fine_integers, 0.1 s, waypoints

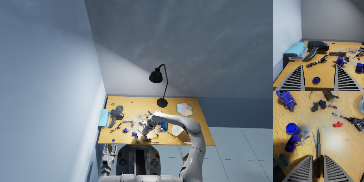R 479 -22 34, 12 16 -98, 80 -60 0, 25. L 332 274 104, 97 -2 -24, -1 -100 5, 76. Camera -68 74 1279, 67 -1 -74, 2 -100 3
47900,-2211,3357,-27177,-13559,-2760,2463,33247,27421,10419,24386,277,19106,7602

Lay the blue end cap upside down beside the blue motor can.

47950,-2632,4858,-27224,-13474,-2820,2600,34652,27381,8456,24479,336,18939,5283
